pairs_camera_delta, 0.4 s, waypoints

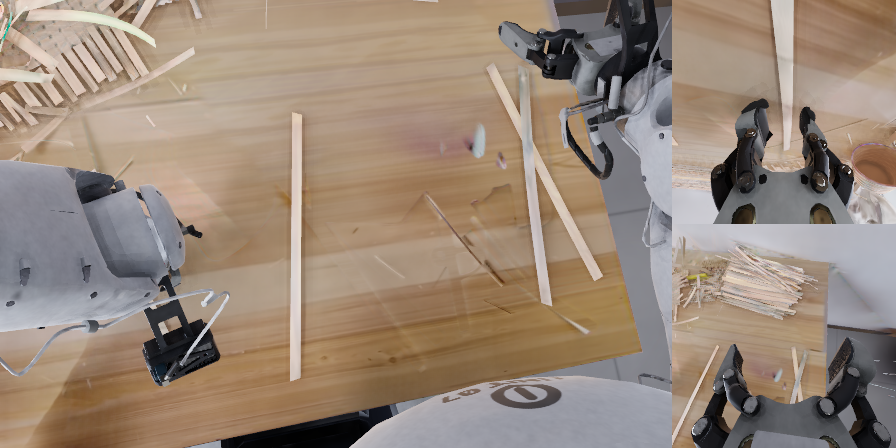R 223 -217 753, -37 -68 63, 93 -29 23, 120. L -221 56 815, -18 17 97, -89 38 -23, 40. Camera 857, 18 -17 -97

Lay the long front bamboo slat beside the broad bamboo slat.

L: position x=-4 y=+4 z=+5 rotation rx=+0.2 ry=+0.1 rz=-0.5 grip=+1
